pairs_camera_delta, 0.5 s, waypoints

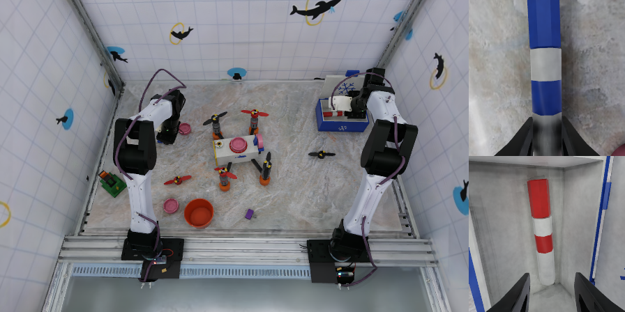R 441 -186 1075, -4 -1 100, 2 -100 -1, 33. L -272 -62 1100, -30 42 86, 19 -85 48, 20. Camera 950, -2 -49 -87

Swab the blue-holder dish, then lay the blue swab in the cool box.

R: position x=-70 y=+4 z=-54 rotation rx=+1.3 ry=-10.7 rz=-5.3 grip=+1 | L: position x=+1 y=-14 z=-33 rotation rx=-0.1 ry=+3.1 rz=+4.9 grip=-20
